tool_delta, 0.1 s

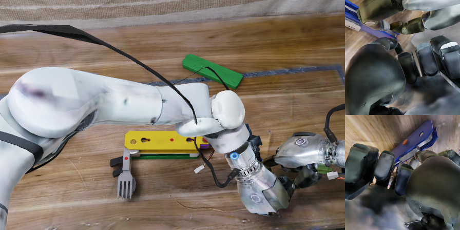R 238 810 374, -21 96 -16, 61 0 -79, 0, tips -3 -155 237, -5 -159 236, 5 -144 145, 30 -140 147, 46 -147 132. L 229 814 349, 62 68 39, 38 18 -91, 0, tips -37 163 223, -40 169 226, -22 150 141, 1 149 140, 15 160 128. Camera 881, 0 82 57, 100 0 0

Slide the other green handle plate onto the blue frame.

R500497488501501500500t500500500i500500500l500500500 L492502498499498500500t499499501i500500500
